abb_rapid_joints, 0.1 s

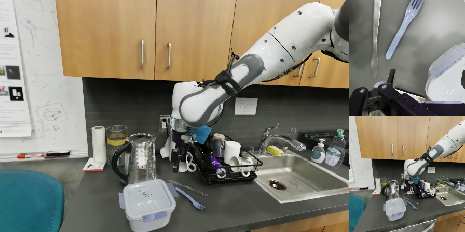R joints -26 16 41 -123 -14 134 -11, 542 148 293, -2 0 -100, -58 81 1, 87. Camera 55 516 670, 80 -54 -26, -55 -84 6
MoveAbsJ [-25.6,15.6,40.9,-122.6,-14.3,134.3,-10.6], vmax, fine, tool0;
g_MoveTo 86.6;

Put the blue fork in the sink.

MoveAbsJ [-26.8,14.3,38.1,-126.8,-13.8,138.5,-4.0], vmax, fine, tool0;
